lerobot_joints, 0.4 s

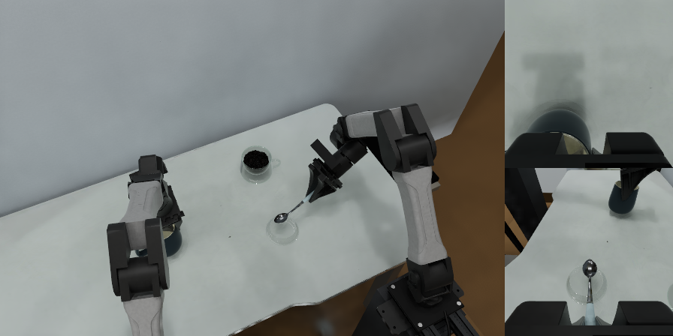R joints -11 138 90 -65 -56 -117, 378 -254 90, -7 86 -51, 100 7 -1, 12. L joints -19 143 112 -41 6 -15, 465 111 80, 24 -20 -95, -11 -98 18, 10. Camera -173 213 1175, 53 -27 -80, -46 -89 0
{"right_j1.pos": -10.8, "right_j2.pos": 137.8, "right_j3.pos": 89.7, "right_j4.pos": -65.2, "right_j5.pos": -56.0, "right_j6.pos": -116.7, "right_grip.pos": 16, "left_j1.pos": -19.2, "left_j2.pos": 143.5, "left_j3.pos": 111.8, "left_j4.pos": -41.2, "left_j5.pos": 6.2, "left_j6.pos": -14.9, "left_grip.pos": 13}

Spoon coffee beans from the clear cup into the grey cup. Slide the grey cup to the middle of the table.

{"right_j1.pos": -12.5, "right_j2.pos": 127.5, "right_j3.pos": 83.3, "right_j4.pos": -58.2, "right_j5.pos": -55.3, "right_j6.pos": -107.1, "right_grip.pos": 0, "left_j1.pos": -25.4, "left_j2.pos": 138.6, "left_j3.pos": 109.8, "left_j4.pos": -39.1, "left_j5.pos": 0.9, "left_j6.pos": -25.2, "left_grip.pos": 0}
